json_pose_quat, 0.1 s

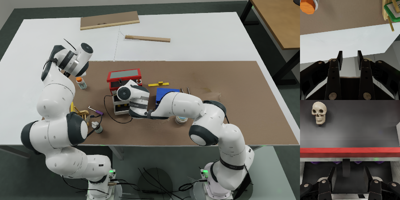R 511 214 125, 54 7 -84, 14 -99 0, 52. L 546 614 279, 4 68 -73, -99 13 7, 33. Camera -143 49 1130, 51 0 -86, 0 -100 -1
{"right": {"position": [0.511, 0.214, 0.125], "rotation": [0.019, -0.957, -0.065, -0.283], "gripper": 0.052}, "left": {"position": [0.546, 0.614, 0.279], "rotation": [0.251, -0.602, 0.710, 0.265], "gripper": 0.033}}

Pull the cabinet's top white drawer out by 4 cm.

{"right": {"position": [0.516, 0.220, 0.129], "rotation": [0.020, -0.952, -0.066, -0.297]}, "left": {"gripper": 0.034}}
